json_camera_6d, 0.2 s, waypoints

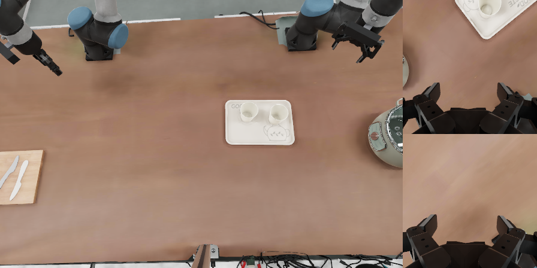R -548 -247 879, 3 34 94, -76 -60 24, 85. L 508 -282 842, 3 36 93, -76 -60 26, 85. Camera 1053, -4 -33 -94
{"right": {"position": [-0.548, -0.247, 0.879], "rotation": [-0.648, 0.720, -0.246, -0.761, -0.602, 0.241], "gripper": 0.085}, "left": {"position": [0.508, -0.282, 0.842], "rotation": [-0.647, 0.718, -0.255, -0.762, -0.596, 0.256], "gripper": 0.085}}

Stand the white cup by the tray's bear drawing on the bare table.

{"right": {"position": [-0.548, -0.247, 0.879], "rotation": [-0.648, 0.720, -0.246, -0.761, -0.602, 0.241], "gripper": 0.085}, "left": {"position": [0.492, -0.259, 0.851], "rotation": [-0.674, 0.698, -0.241, -0.738, -0.628, 0.248], "gripper": 0.085}}
